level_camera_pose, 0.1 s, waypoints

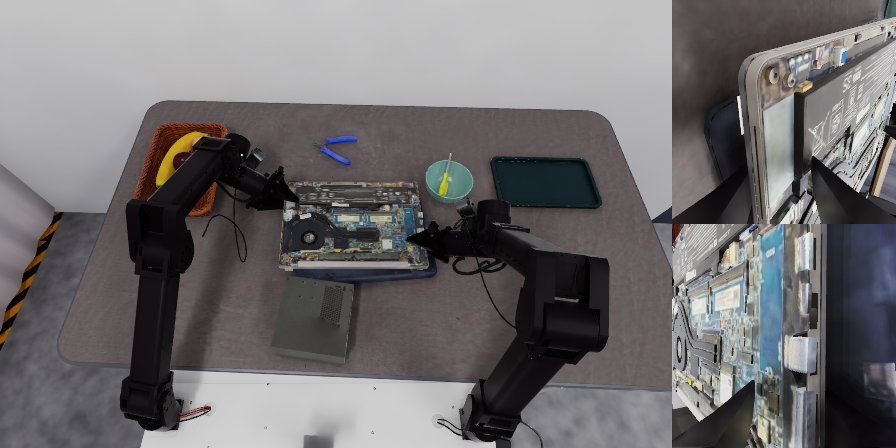R 177 794 395, -77 56 31, 58 81 -2, 35. L -116 793 506, 80 59 -12, 60 -80 1, 32. Camera 849, -1 87 49, 100 1 0
R544698349423556531558581498035 L471698376580559488560420501032

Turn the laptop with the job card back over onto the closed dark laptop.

R545698350425557533560580499000 L471698376580559488560420503000
